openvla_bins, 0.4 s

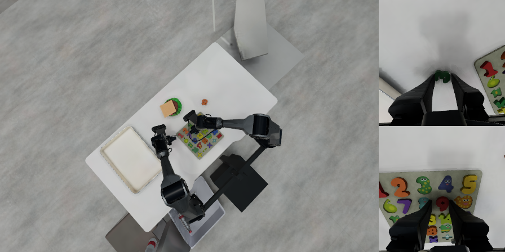R 60 6 928, 0 12 99, 78 -62 8, 34. L -148 98 923, 0 12 99, 97 -25 3, 35. Camera 943, 0 -12 -99

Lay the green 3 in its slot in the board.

131 117 114 128 128 128 153 128 128 128 128 128 128 79
